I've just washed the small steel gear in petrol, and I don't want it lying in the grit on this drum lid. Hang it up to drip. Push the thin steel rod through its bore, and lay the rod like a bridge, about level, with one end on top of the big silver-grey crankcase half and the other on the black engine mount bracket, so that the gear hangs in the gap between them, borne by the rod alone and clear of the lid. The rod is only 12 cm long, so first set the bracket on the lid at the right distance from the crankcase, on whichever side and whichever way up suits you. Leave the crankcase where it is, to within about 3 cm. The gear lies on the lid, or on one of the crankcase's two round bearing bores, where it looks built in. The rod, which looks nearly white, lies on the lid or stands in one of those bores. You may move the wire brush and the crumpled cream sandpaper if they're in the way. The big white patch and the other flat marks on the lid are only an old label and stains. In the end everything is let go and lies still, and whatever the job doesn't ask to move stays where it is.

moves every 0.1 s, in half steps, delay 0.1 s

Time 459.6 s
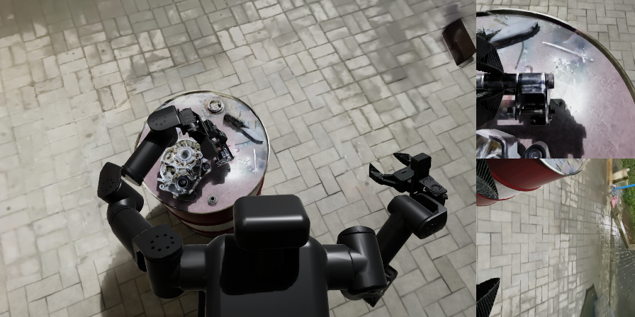C570 R624770354470558576592499538095e592763248 L483803375536593504413536467020e415730306

L525516460500532498490
L519506477500522498490
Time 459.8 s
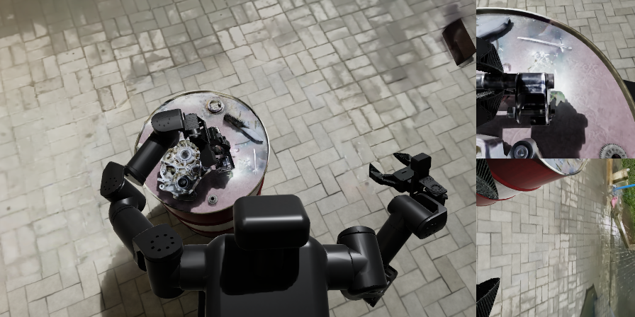C570 R624770354470558576592499538095e592763248 L485806369537593499409535478020e416730307

L515494497503510497490
L511486506
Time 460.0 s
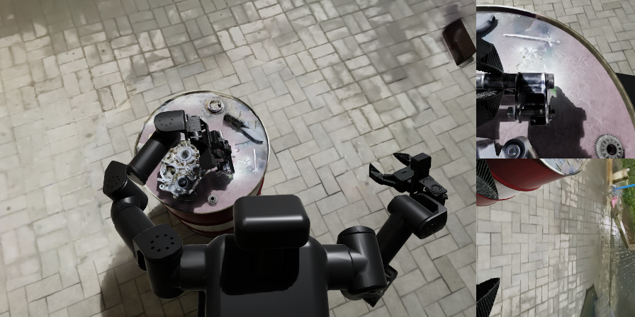C570 R624770354470558576592499538095e592763248 L486807368537593497408536482020e417731308

L509486508
L509486508
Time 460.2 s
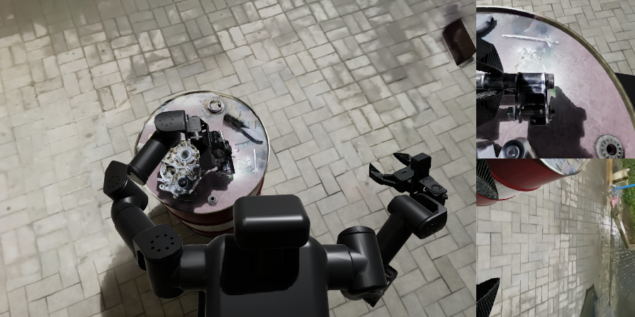C570 R624770354470558576592499538095e592763248 L486807368537593497408536482020e417731308

L509486508
L509486508
L507486508
L505490505
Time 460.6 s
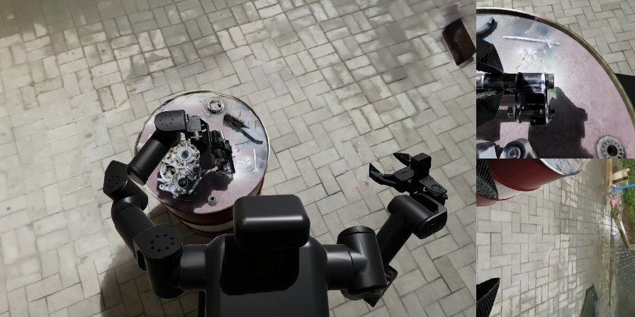C570 R624770354470558576592499538095e592763248 L487806369537593498409537482020e417730308

L503496503
hold
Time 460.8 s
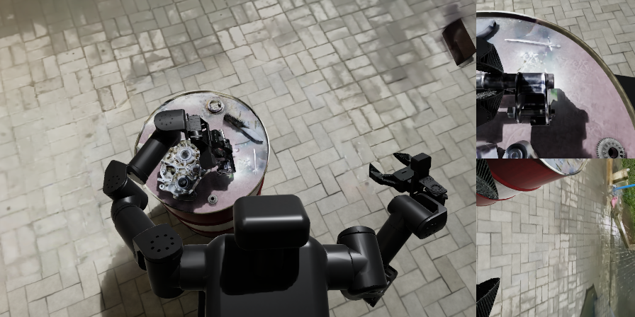C570 R624770354470558576592499538095e592763248 L487806369538593498409537482020e417730308

hold
R500500500500500500460 L502506502
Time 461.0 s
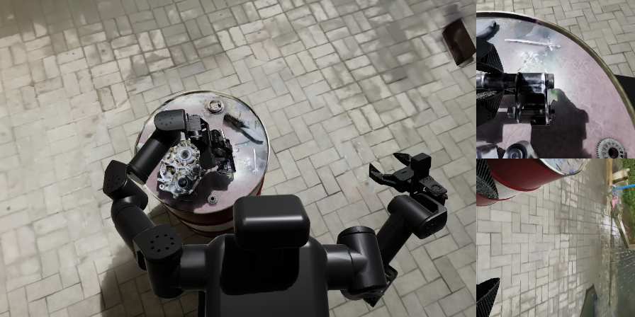C570 R624770354470558576592499538095e592763248 L487806369538593498409537483020e417730308

R500500500500500500460 L502516502
R500500500500500500460e521490478 L500518500
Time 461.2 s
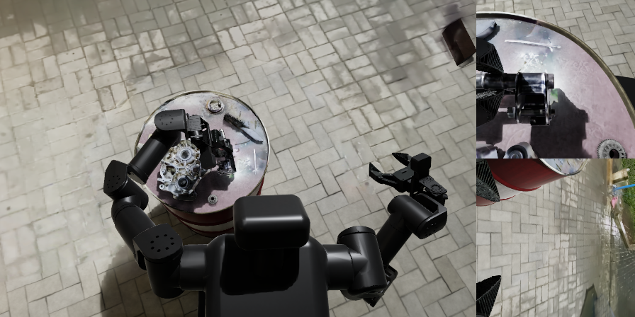C570 R624770354470558576592499538074e592762248 L487807369538592499409537483020e418730308

R500500500500500500460e526488473 L498518498
R501502494498500498463 L499516496
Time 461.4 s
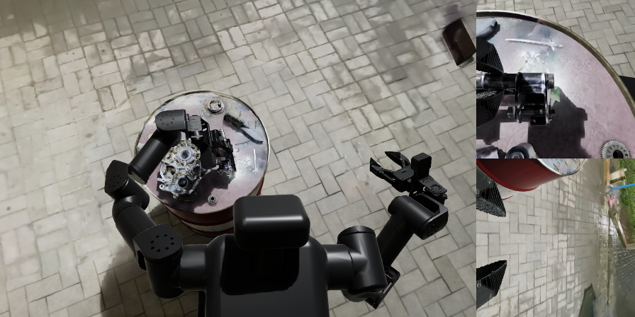C570 R624770354470557576593499538049e593762246 L487808370538592499409537483020e418731308

R498500500500500500473 L497512495
R498500502500500502486 L497510495500500502536
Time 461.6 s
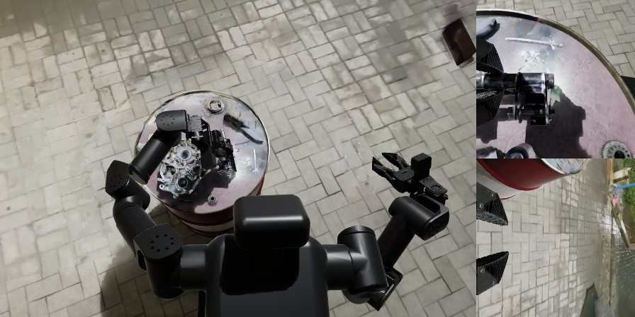C570 R624770353470558576593498538027e594761246 L487808370538592499409537483020e418731308

R500500502500500500495e523488480 L499508494500500502536
Re523488476 L497508493498502502531
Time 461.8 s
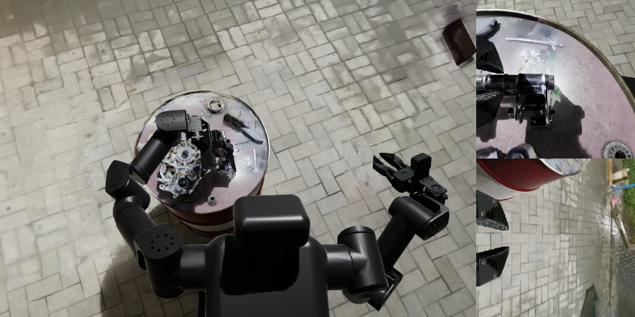C570 R624769354470557576593499538023e595761244 L489807370539592500409539483041e419731309

R501502496 L490516490497502503513
L481500492
